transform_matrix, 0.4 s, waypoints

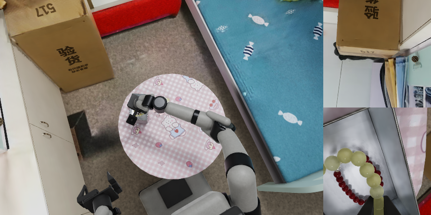R 564 -4 80, 24 19 -95, 74 60 30, 7. L 281 259 378, 78 -1 -62, -3 100 -4, 89. Camera 159 65 1291, 27 -15 -95, -48 -88 0
right matrix: -0.631 0.739 0.238 0.564 0.776 0.603 0.186 -0.004 -0.006 0.302 -0.953 0.080; gripper: 0.007
left matrix: -0.620 -0.026 0.784 0.281 -0.049 0.999 -0.006 0.259 -0.783 -0.042 -0.620 0.378; gripper: 0.089

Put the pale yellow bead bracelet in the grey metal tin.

right matrix: -0.636 0.733 0.241 0.564 0.772 0.604 0.199 0.001 0.000 0.312 -0.950 0.052; gripper: 0.000
